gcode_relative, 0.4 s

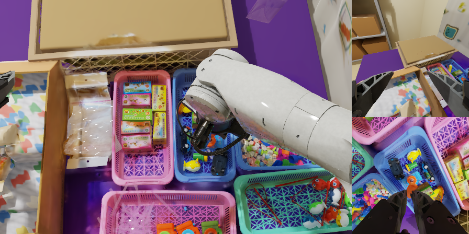R 460 -104 76, 10 -5 -99, 50 87 1, 11. L 462 309 288, 78 -21 -59, -24 -97 2, 79. Camera 95 -35 948, 41 2 -91, 5 -100 0

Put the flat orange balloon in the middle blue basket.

T1 G91 G1 X-0.4 Y2.0 Z-31.7 A-0.5 B0.2 C-1.2 S0.0
